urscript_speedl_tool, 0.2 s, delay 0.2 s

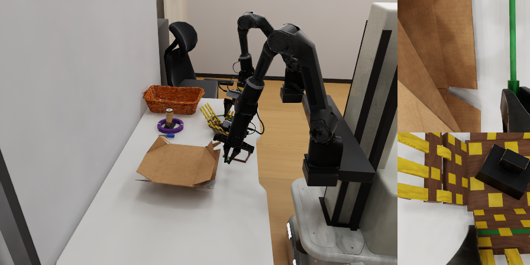R 166 720 1425, -32 85 -43, -81 0 59, 72. L 105 663 978, -24 97 2, 94 23 -24, 8. Camera 758, 0 49 87, 100 0 0

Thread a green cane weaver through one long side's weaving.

speedl(in_tool([0.000, 0.000, 0.000, 0.00, 0.00, 0.00]), a=5) # right
rq_move(175) # right
speedl(in_tool([0.226, 0.012, -0.114, -0.18, 0.16, 0.15]), a=5) # left
rq_move(255) # left
